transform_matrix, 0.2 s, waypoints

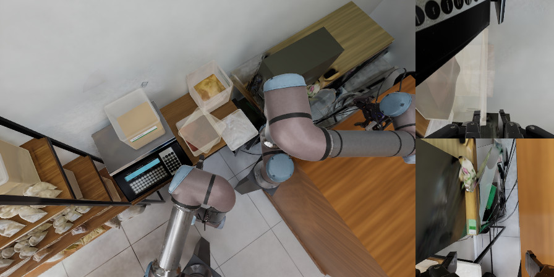R -125 -682 376, 39 -7 -92, -84 38 -39, 88. L 322 -161 168, 40 -92 -3, 2 -2 100, 26. Camera 161 5 1268, 17 -23 -96, -80 -60 0
right matrix: -0.375 -0.840 0.392 -0.125 -0.923 0.377 -0.074 -0.682 -0.086 -0.389 -0.917 0.376; gripper: 0.088
left matrix: 0.917 0.017 0.399 0.322 0.400 -0.024 -0.916 -0.161 -0.006 1.000 -0.029 0.168; gripper: 0.026

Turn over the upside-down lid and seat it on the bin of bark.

right matrix: -0.389 -0.834 0.391 -0.132 -0.917 0.391 -0.079 -0.683 -0.087 -0.390 -0.917 0.377
left matrix: 0.923 0.010 0.385 0.317 0.385 -0.015 -0.923 -0.165 -0.004 1.000 -0.018 0.163
